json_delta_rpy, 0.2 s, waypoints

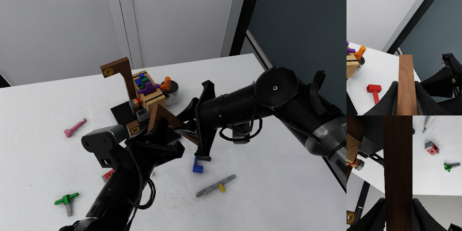R 332 -114 250, 31 62 -71, -94 31 -15, 24. L 315 -63 287, 86 -49 -13, -34 -74 58, 14. Camera 81 -54 646, 57 -9 -81, -16 -99 0

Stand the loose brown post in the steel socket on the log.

{"right": {"rotation": {"roll": 0.0, "pitch": 0.0, "yaw": 0.1}, "grip": 0.00}, "left": {"grip": 0.00}}
